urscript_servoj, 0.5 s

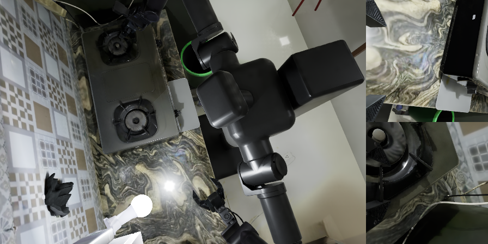R joints 24 -110 41 -94 -134 -19 -2, 353 -707 186, 54 -34 -77, -53 -85 1, 56. L joints 44 92 -25 -111 28 -27 -7, 177 230 115, 24 -73 -64, -95 -31 0, 103. Camera 256 168 1394, -7 -21 -97, -96 30 0
servoj([0.4155, -1.9281, 0.7103, -1.6488, -2.3354, -0.3237, -0.0430]) # right
rq_move(116) # right
servoj([0.7644, 1.6115, -0.4445, -1.9305, 0.4844, -0.4669, -0.1283]) # left
rq_move(0) # left

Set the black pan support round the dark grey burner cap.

servoj([0.4181, -1.9225, 0.7067, -1.6495, -2.3373, -0.3267, -0.0522]) # right
rq_move(52) # right
